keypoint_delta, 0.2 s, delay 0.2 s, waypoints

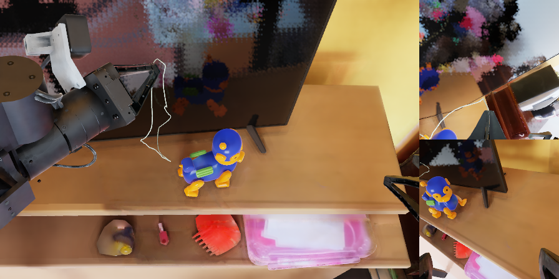R 313 517 240, -64 47 61, 77 32 56, 85. L -61 404 320, 65 18 74, 56 -77 -30, 0. Camera 721, 4 87 48, 100 -4 0

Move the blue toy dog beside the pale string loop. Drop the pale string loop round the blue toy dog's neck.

R500493497494488501498490509 L500500499496504503501497500
